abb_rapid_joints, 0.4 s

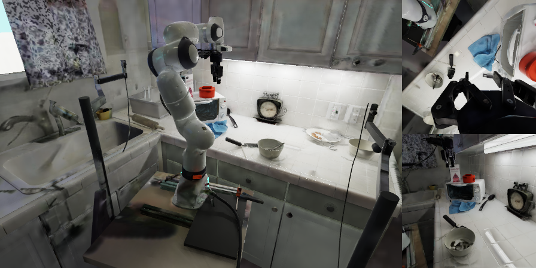R joints -44 -25 36 -109 10 88 46, 443 2 366, -3 -6 -100, 82 56 -6, 62. Camera -877 -304 676, 86 26 -44, 29 -96 0
MoveAbsJ [-44.1,-24.5,36.2,-109.2,10.2,88.3,46.2], vmax, fine, tool0;
g_MoveTo 62.5;

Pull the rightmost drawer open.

MoveAbsJ [-47.0,-24.0,31.2,-115.1,11.5,85.8,47.7], vmax, fine, tool0;
g_MoveTo 61.6;
